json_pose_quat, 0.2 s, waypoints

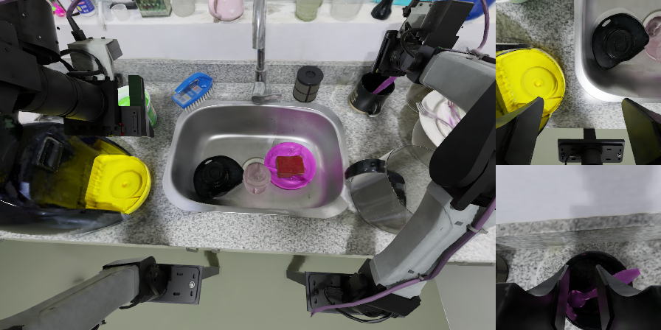R 598 -353 297, 87 -7 -48, -7 -100 1, 29. L 284 265 381, 52 0 -86, 0 -100 0, 87. Camera 55 3 715, 43 4 -90, 5 -100 -2
{"right": {"position": [0.598, -0.353, 0.297], "rotation": [0.021, 0.860, -0.029, 0.508], "gripper": 0.029}, "left": {"position": [0.284, 0.265, 0.381], "rotation": [0.001, 0.963, 0.002, 0.268], "gripper": 0.087}}

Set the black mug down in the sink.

{"right": {"position": [0.581, -0.325, 0.289], "rotation": [-0.002, 0.916, 0.011, 0.400], "gripper": 0.034}}
